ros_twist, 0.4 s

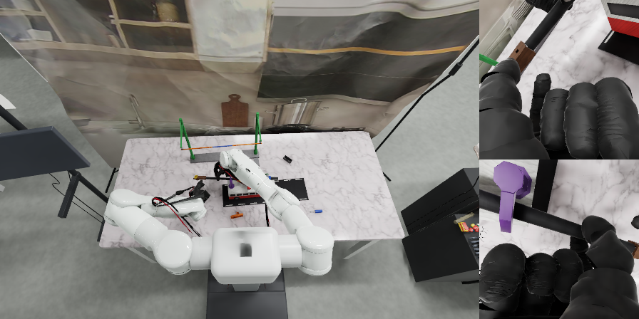R 468 146 137, -53 55 -64, -72 10 69, 10, tips 10 -152 192, -3 -157 182, -12 -132 120, 20 -127 119, 24 -145 107. L 439 224 133, 100 -7 4, 4 0 -100, 26, tips -13 140 208, -6 167 193, -15 134 118, 3 130 110, 11 131 104. Camera -185 2 1382, 52 1 -85, -2 -100 -2

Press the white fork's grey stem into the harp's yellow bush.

right_twist: {linear: {x: 0.000, y: 0.000, z: 0.000}, angular: {x: 0.00, y: 0.00, z: 0.00}}
right_gripper: {position: 0.000}
right_thumb: {thumb_x: 0.000, thumb_y: 0.000, thumb_z: 0.000}
right_index: {index_x: 0.000, index_y: 0.000, index_z: 0.000}
right_middle: {middle_x: 0.000, middle_y: 0.000, middle_z: 0.000}
right_ring: {ring_x: 0.000, ring_y: 0.000, ring_z: 0.000}
right_little: {little_x: 0.000, little_y: 0.000, little_z: 0.000}
left_twist: {linear: {x: -0.043, y: 0.072, z: 0.009}, angular: {x: 0.31, y: 0.22, z: -0.53}}
left_gripper: {position: 0.028}
left_thumb: {thumb_x: 0.000, thumb_y: 0.000, thumb_z: 0.000}
left_index: {index_x: 0.000, index_y: 0.000, index_z: 0.000}
left_middle: {middle_x: 0.000, middle_y: 0.000, middle_z: 0.000}
left_ring: {ring_x: 0.000, ring_y: 0.000, ring_z: 0.000}
left_little: {little_x: 0.000, little_y: 0.000, little_z: 0.000}
